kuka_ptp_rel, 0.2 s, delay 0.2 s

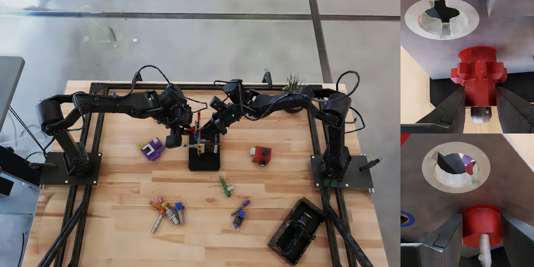R joints -31 115 61 15 -47 18, 134 7 88, -35 83 -44, 73 -5 -68, 26. L joints 26 99 58 -16 19 25, 132 64 86, -6 -61 -79, -100 8 1, 20. Camera -300 14 1030, 41 1 -91, 1 -100 0

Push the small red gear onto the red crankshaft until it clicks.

R: PTP_REL {A1 0.09, A2 -0.04, A3 0.09, A4 0.21, A5 0.38, A6 0.63}
R: GRIP(0.0)
L: PTP_REL {A1 -0.02, A2 0.12, A3 0.08, A4 0.04, A5 0.02, A6 -0.23}
L: GRIP(0.0)
